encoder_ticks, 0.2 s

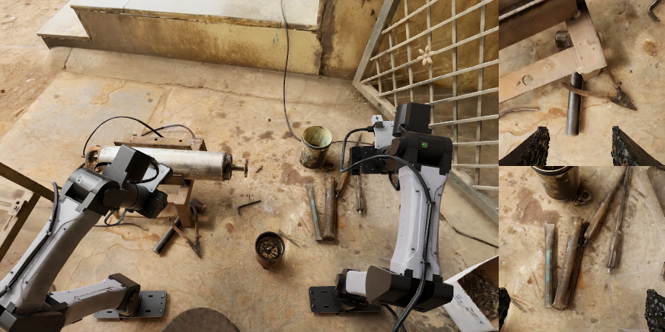R joints -13 76 99 -84 -6 -11, 272 -351 315, 50 1 -87, 0 -100 -1, 94. L joints -28 66 78 -78 -1 1, 210 205 246, 36 -17 -92, -48 -88 -2, 43. Camera -151 -36 938, 56 -1 -83, -2 -100 -1
1904,2911,3176,1091,1976,1922,94,1732,2796,2932,1155,2038,2055,43

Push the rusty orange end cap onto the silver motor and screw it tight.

1904,2911,3176,1091,1976,1922,94,1617,2794,2899,1189,2011,1999,42
